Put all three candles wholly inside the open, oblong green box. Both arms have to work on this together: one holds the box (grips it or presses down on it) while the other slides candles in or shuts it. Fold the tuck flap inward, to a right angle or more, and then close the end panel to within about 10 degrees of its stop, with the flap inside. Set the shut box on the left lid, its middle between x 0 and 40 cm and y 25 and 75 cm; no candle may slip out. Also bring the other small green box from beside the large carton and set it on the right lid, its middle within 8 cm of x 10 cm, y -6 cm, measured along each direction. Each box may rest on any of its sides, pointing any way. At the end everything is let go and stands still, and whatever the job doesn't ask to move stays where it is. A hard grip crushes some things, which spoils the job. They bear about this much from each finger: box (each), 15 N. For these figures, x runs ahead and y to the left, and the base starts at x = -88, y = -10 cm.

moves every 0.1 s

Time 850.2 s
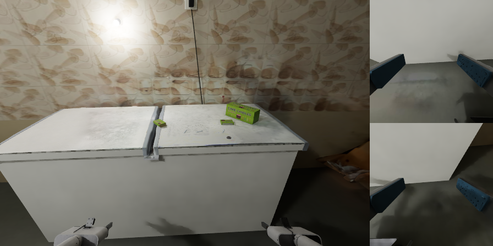C526 R610701371499567574600503498094e611648243 L398700371497566575600503501094e395648243 E500526

R491488496498494497500 L507489500499507504500 B500500502
R483479492496488494500 L515477501498514508500
R481476492496486494500 L516475501497516509500
R482475492496486494500 L515473502497516509500
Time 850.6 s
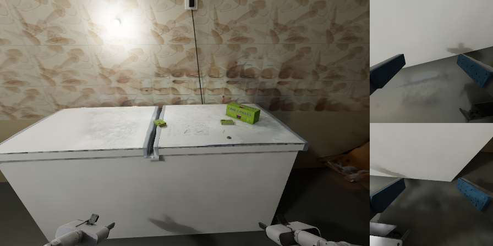C526 R602692368492571570599496515094e616647245 L404693370505570571597513481094e386646246 E500526

R482475492496487494495 L515473501497516509500
R482476492496487494495 L515474501497516509500
R482475492496486493500 L515474502497516510500
R482474492496486493500 L515473502498516510500
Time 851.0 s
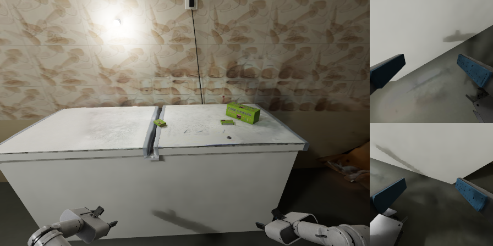C526 R593681364484576563592489537090e624643253 L411682369512575565587524457094e376641257 E500526

R482474493497487494500 L515473502498516509500
R485475493497487493500 L515474501497516509500
R484473492496486493494 L515472501497516509495
R482472493496487494494 L515471502498516509495
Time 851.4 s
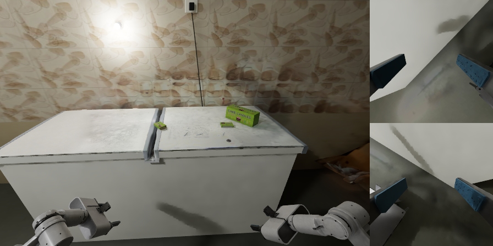C526 R581672363478581555581484556086e637631268 L417675372518579558570531435091e367633273 E500526

R487473494497486492500e519462534 L514473502498515509500
R483472493497487493500e517463538 L515472501497515509500e484464540
R485473494497487493500 L515473501497516510500e480459545
R485473494496487493500 L512472503498516510500
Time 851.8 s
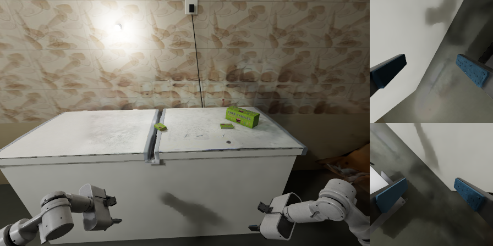C526 R572664356476586545565479573085e641620280 L422667367519585549548536420090e361621284 E500526

R483472494496487493494 L513472503498516509500
R482473494497487494494 L514473502498516509500
R483473494497487494500 L514473502498515509500
R483473494497487494500 L515472502498515509500
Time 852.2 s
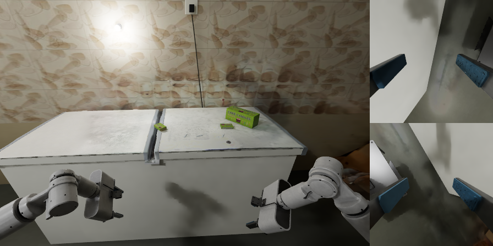C526 R563652352475590536545478587080e634613294 L430656367519589541521537409090e364610297 E500526

R482473493496487494500e484472532 L515472502497516509495
R482473493496487493500e483470531 L515473501497516509495
R482471495497487493494 L515473501498515509500e524479524
R482473494497487494494 L514473502498515509500e528480522
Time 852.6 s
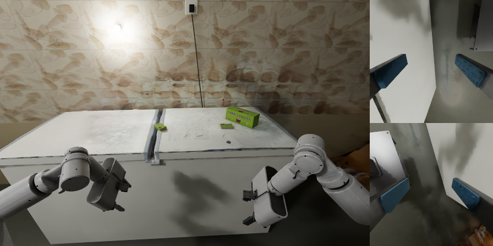C526 R554641348477594525523480595076e625601306 L437645366516594531493533406086e373599309 E500526

R482473493497487494500 L515473502498515509500
R482473493497487493500 L515472501497515509500
R482473493497487493500 L515472501497515509500
R482472493496488494500 L515472501498515509500e534480514
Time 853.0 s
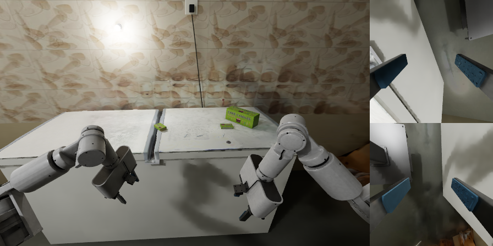C526 R546629344482597516501484599075e612590315 L443634366510597523466525409086e384587317 E500526

R482472493496488494494 L515472501498516508500e537484511
R482473493497487494494 L516474501497515508500
R481472493497487494500e473463510 L516473501498515509495
R482473493497487493500e473460508 L515472501498515509495e537476506
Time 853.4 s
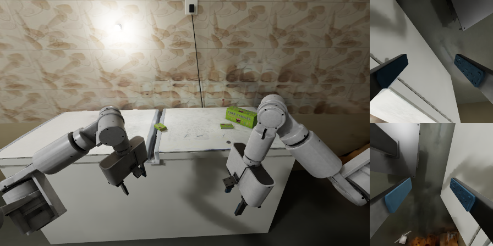C526 R537618340488599508478490597070e599577319 L450624365502599517442515420083e399577321 E500526

R483472494497487493500 L515473501498515509500e540478503
R482472493497488493500 L516474500497515509500
R482472493497488493495 L515472501497515509500
R482473493497487494495 L514472501498515509500
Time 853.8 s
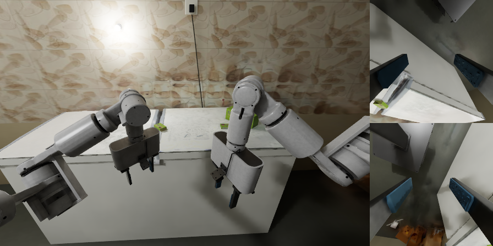C526 R529606337497600501457498590066e586563320 L457613365492599512423502436083e413566322 E500526

R490484496498494496500e485475497 L508483502500508505500e522485497
R499496500e499488499 L501494502e509501498
R503500502 L498499501
R502500502 L498498502
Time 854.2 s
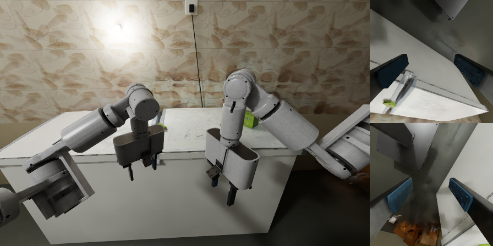C526 R527604336499600500454500589065e583557319 L459611365490599513420500439083e418563321 E500526

R502499502 L498498502
R502499502 L498498502
R501500501 L499499502
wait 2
B505499500
B510498501
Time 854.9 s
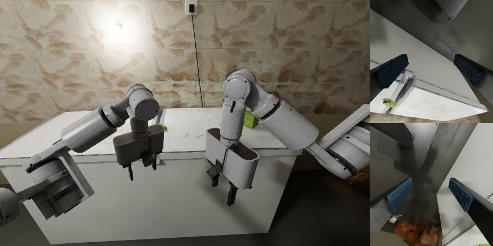C526 R527604336500600499454500589065e583557320 L459611365490599513420500439082e418563322 E500526

B514498501
B517497501
B518496501
B518496501
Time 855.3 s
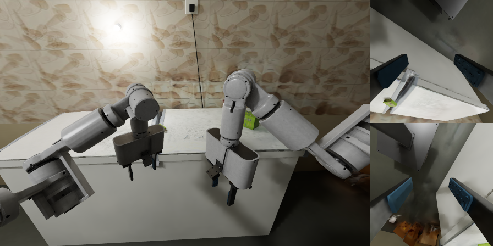C526 R528603336500600499454500589065e583557320 L459610365490599513421500439082e419563322 E500526

B519496501
B519496502
B519496502
B518496502
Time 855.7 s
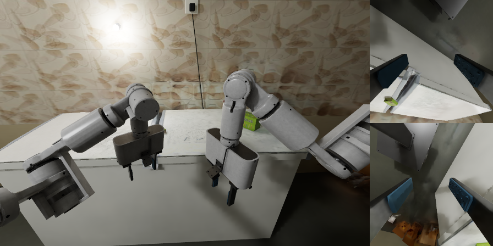C526 R530608335500600499455500589065e586562318 L462615365490599513420500440082e421568322 E500526

B518496501
B518496501
B518495501
B518495502
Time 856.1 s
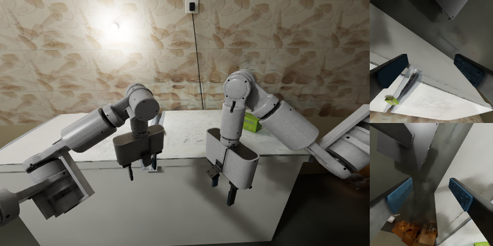C526 R524604337500600499454500589065e579557321 L455611367490599513420500440082e415563323 E500526

B518496502
B518496502
B518496501
B519496501
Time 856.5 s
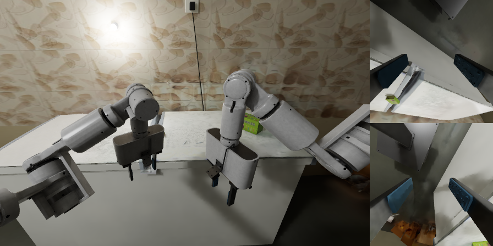C525 R531602334500600499456500590065e586555317 L463608364490599513419500441082e422561321 E500526

B519496501
B519496502
B518496502
B518496501
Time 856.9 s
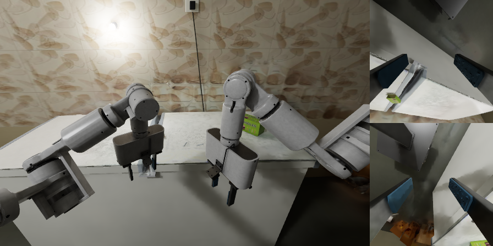C526 R527606340500600499455500589065e582559323 L459612370490599513420500440082e418565326 E500526

B518496501
B518496501
B518496502
B518495502
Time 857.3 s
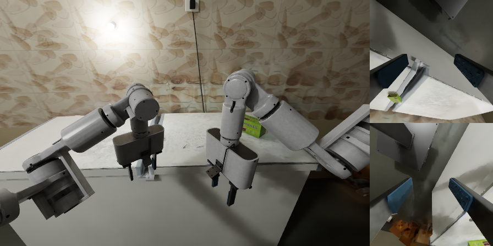C527 R527604337500600499453500588065e583557321 L458610365490599513421500439082e418563321 E500526

B518495501
B519495501
B519496501
B519496502
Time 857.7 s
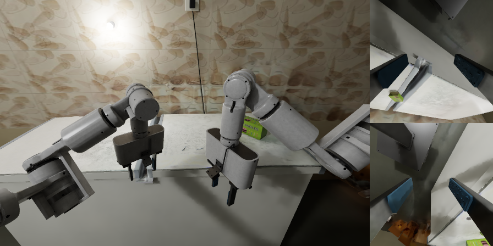C526 R528602335500600499455500589065e583556318 L459609365490599513420500440082e419562321 E500526

B518496502
B518496502
B518496501
B518496501
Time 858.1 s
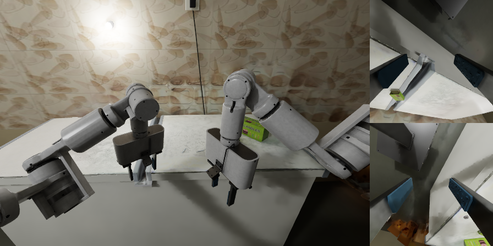C526 R529603338500600499454500589065e585556322 L460610367490599513421500439082e420563323 E500526

B518496501
B518496501
B518496502
B519496502
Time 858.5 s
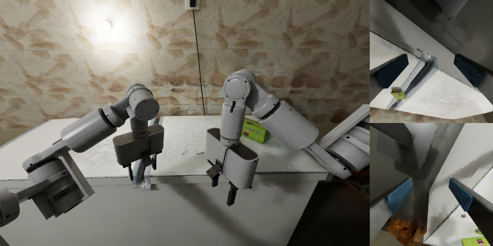C526 R528602338500600499455500589065e584555321 L460608367490599513420500440082e419561324 E500526

B519496502
B519496501
B518496501
B518496501
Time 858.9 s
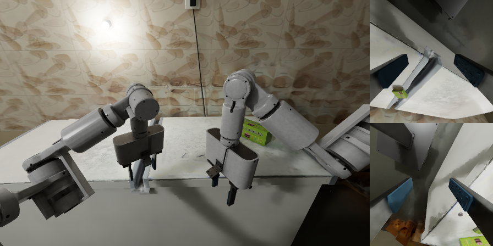C526 R528603336500600499455500590065e583556319 L460609367490599513420500441082e419562324 E500526

B518496502
B518495502
B518495501
B518495501
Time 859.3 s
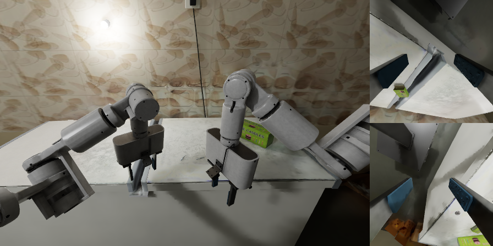C526 R531606335500600499454500589065e586559319 L462612364490599513421500439082e422565320 E500526

B519496501
B519496502
B519496502
B518496502
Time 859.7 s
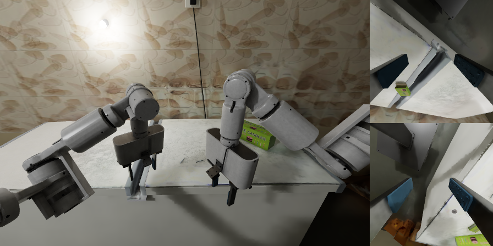C526 R531601339500600499454500589065e586555322 L462608368490599513421500439082e422561324 E500526

B518496501
B518496501
B518496501
B518496501
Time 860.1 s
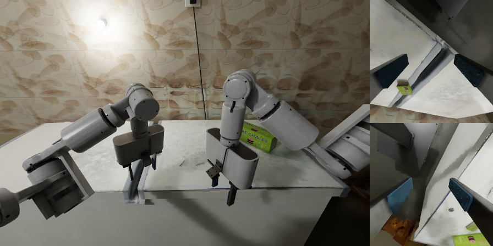C526 R528604338500600499455500589065e584558321 L460611367490599513420500440082e419564324 E500526

B518496501
B518496502
B518496502
B519496502
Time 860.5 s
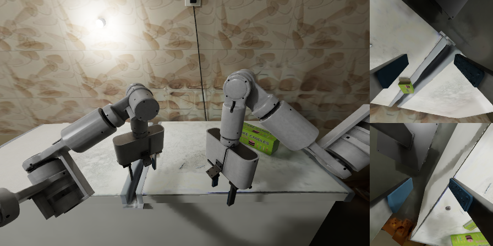C527 R530604338500600499456500590065e585557320 L462610368491599513419500441082e421563325 E500526

B519496501
B519496501
B518495501
B518495501
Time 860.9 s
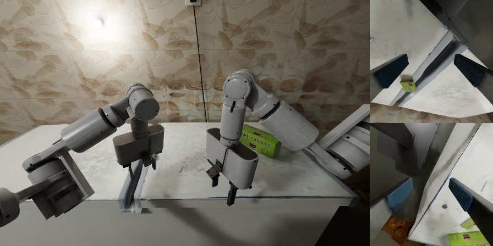C526 R528602332500600499454500589065e583555316 L459609361490599513421500439082e419562317 E500526

B518495502
B518496502
B518496502
B518496501
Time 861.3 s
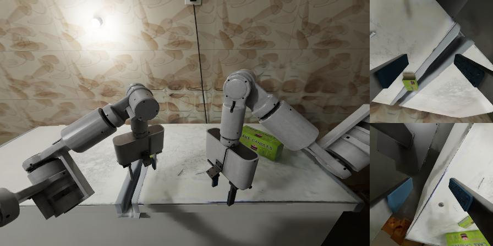C526 R531605331500600499455500589065e586558314 L462612361490599513420500440082e422565317 E500526

B518496501
B519496501
B519496502
B519496502
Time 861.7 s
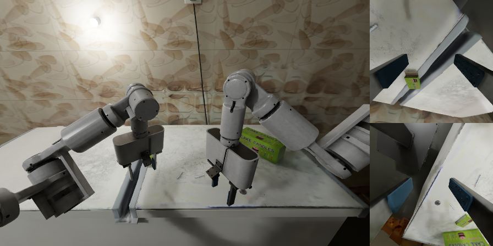C526 R525599335500600499455500589065e580552318 L457605365490599513420500440082e416558322 E500526

B518496502
B518496501
B518496501
B518496501
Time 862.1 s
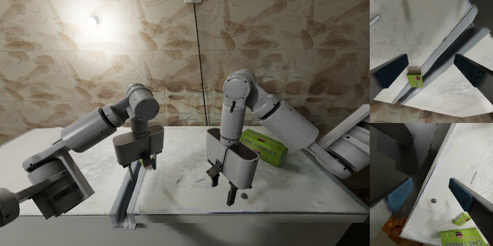C527 R527604334500600499455500589065e582557318 L459610364490599513420500440082e418563321 E500526

B518496501
B518496502
B518496502
B518495502
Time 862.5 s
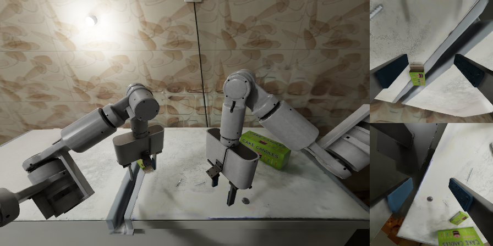C527 R528606336500600499454500589065e584559320 L460612365490599513421500439082e420565322 E500526

B519495501
B519495501
B519496501
B518496501
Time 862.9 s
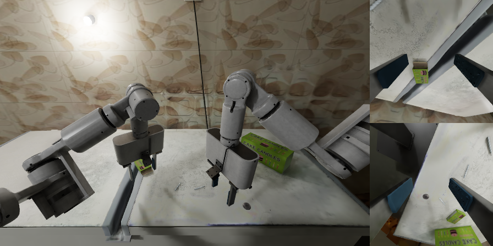C526 R532598335500600499455500589065e588552318 L464605365490599513420500440082e423558322 E500526

B518496502
B518496502
B518496501
B518496501
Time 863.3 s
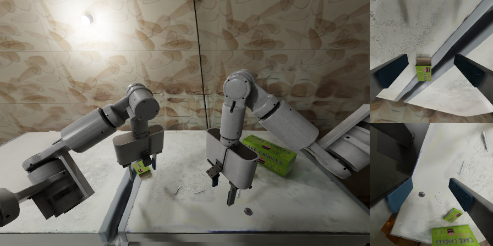C527 R528607337500600499455500589065e583560321 L459614367490599513420500440082e418567323 E500526

B518496501
B518496502
B518496502
B518496501
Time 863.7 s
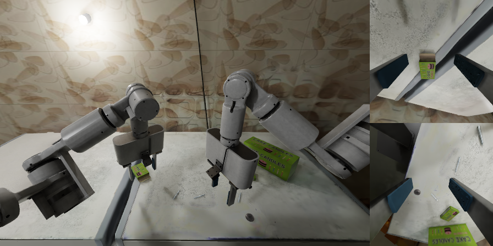C527 R528604335500600499455500590065e583557318 L459610365490599513420500441082e418563322 E500526

B518496501
B514496501
B509497501
hold
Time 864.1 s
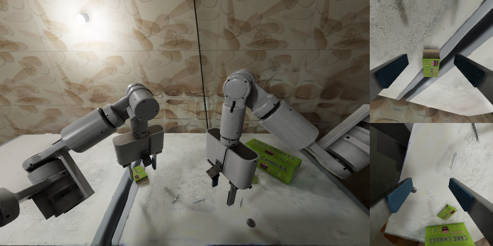C527 R528605335500600499455500589065e583559318 L459612364490599513420500440082e419565321 E500526

hold
hold
hold
L497502504500500500495
L494504508500501500495
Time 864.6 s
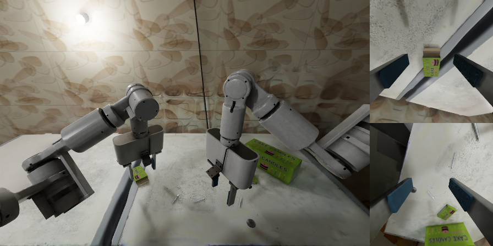C527 R528605335500600499455500589065e583559318 L459612365490599513420500440080e418565321 E500526

L493505509500501500495
L493505509500500500495
L493505509500500500495e501505499
L493505509500500500495e502505499
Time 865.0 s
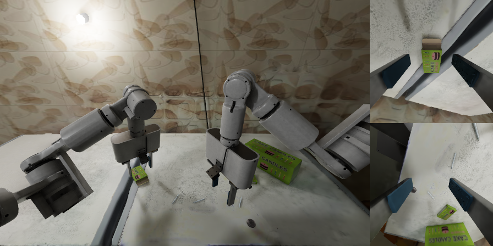C527 R528605335500600499455500589065e583559318 L455614370490599514420500441073e417565321 E500526

L493505509499500500495
L493505509500500500495
L493505509500500500495
L493505509500501500495
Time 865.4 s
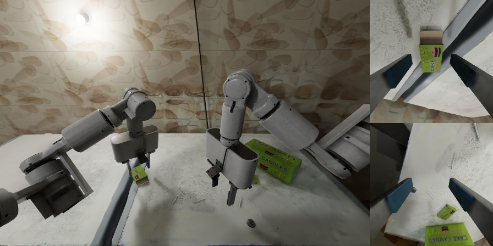C527 R528605335500600499455500589065e583559318 L452617374490599513419500441067e416566321 E500526

L493504509500500500495
L493505510
L493505510
L494505508
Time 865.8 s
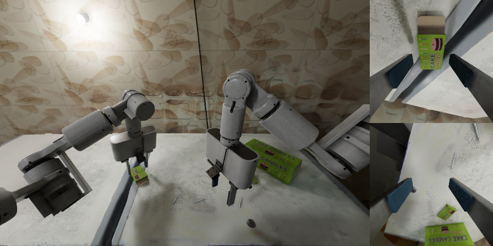C527 R528605335500600499455500589065e583559318 L450619378490599512419500441064e416565321 E500526

L496503505e501504500
L497504503e502507499
L498507503500501500500
L498506503
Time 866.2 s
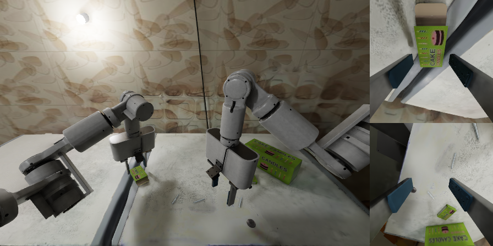C527 R528605335500600499455500589065e583559318 L448621380491599513419500442064e416567321 E500526

L499506501
L500506500
L500506500
L500505500
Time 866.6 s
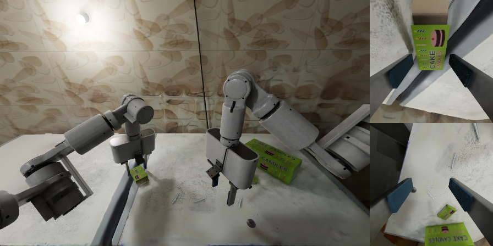C527 R528605335500600499455500589065e583559318 L448624380490599513419499442064e416568321 E500526

L500505500500500500495
L500505500500500500495
L500504500
L500501500500500500495
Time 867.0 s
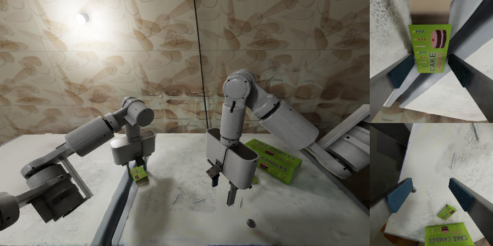C527 R528605335500600499455500589065e583559318 L448625380490599513419499442059e415570321 E500526

L500500500500500500495
L500500500500500500495
L500500500500500500495
L500500500500500500495
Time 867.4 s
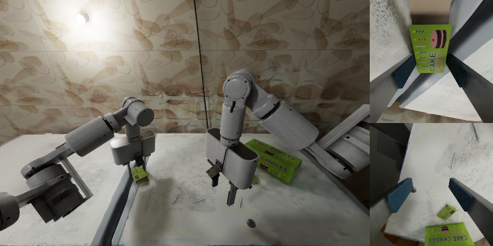C527 R528605335500600499455500589065e583559318 L448625380490599513419499442053e415570321 E500526

L499500500500500500495
L500500500500500500495
L500500500500500500495
L500500500500500500495
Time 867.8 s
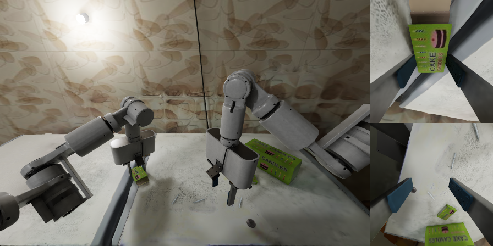C527 R528605335500600499455500589065e583559318 L448625380490599513419500442051e415569321 E500526

L500500500500500500495
L500492500500500500508
L500484500
L500489500
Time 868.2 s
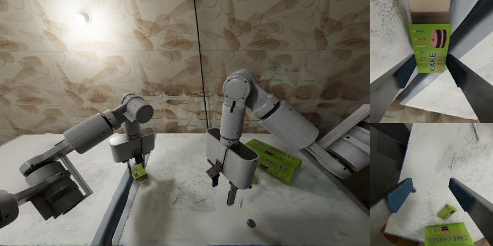C527 R528605335500600499455500589065e583559318 L447622380490599513419500442051e416568321 E500526

L500497500
hold
hold
hold
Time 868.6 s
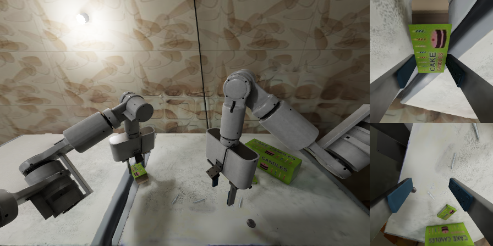C527 R528605335500600499455500589065e583559318 L447622380490599513419500442051e416567321 E500526

hold
L503501496500494500500
L506501491501489501500
L507500490501488502500
L507501490500488501500
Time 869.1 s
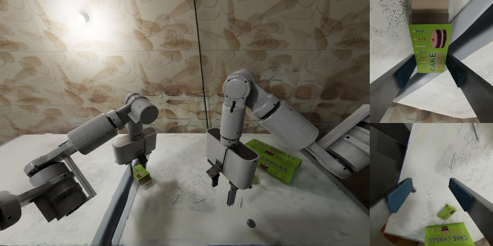C527 R528605335500600499455500589065e583559318 L450621377487598512429499430051e419568321 E500526

L508501490501489501500
L507501490501488502500
L507502489500488501500
L508501489500488501500
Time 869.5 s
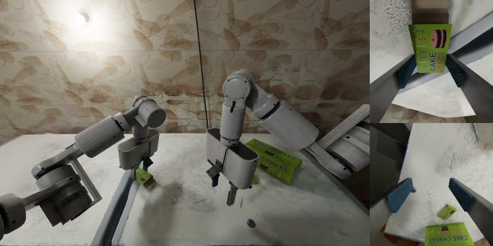C527 R528605335500600499455500589065e583559318 L453622372483598510444499417051e423569320 E500526

L507501490501488502500
L507501490501489501500
L507501490500488501500
L507501490500488502500
